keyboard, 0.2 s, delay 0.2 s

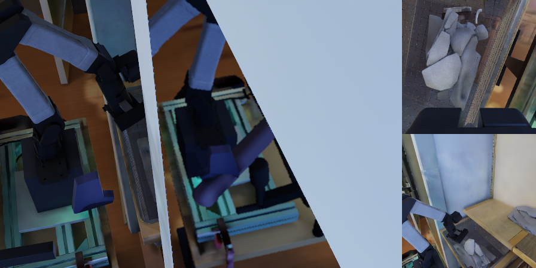R -200 1014 990, 27 96 -3, -82 21 -54, 0. Camera 1004, 0 73 68, 100 0 0

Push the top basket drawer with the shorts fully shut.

> a1
